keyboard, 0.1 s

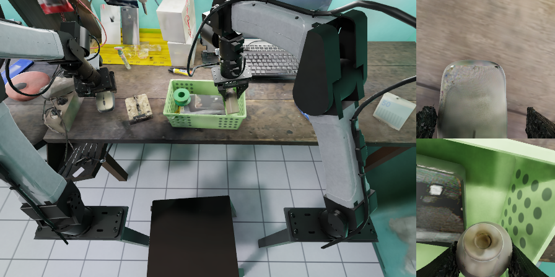R 70 462 432, 9 99 -6, 99 -9 14, 38. L -361 511 500, -9 93 35, 97 -1 26, 71. Camera 551, 0 86 52, 100 0 0

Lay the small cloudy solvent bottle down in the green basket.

R> d1 f1 x38 L> f1 s1
